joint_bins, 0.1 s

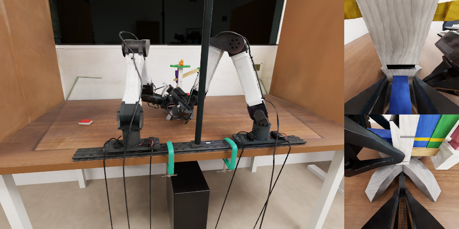R joints 58 115 44 21 44 40, 307 22 19, 83 3 -56, 3 -100 -1, 12. L joints -9 123 62 0 70 59, 371 33 67, 3 -96 -29, -100 -4 0, 44. Camera -597 174 378, 93 -11 -36, -12 -99 0

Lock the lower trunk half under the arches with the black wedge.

127 128 128 129 128 127 18 128 129 127 133 129 126 81
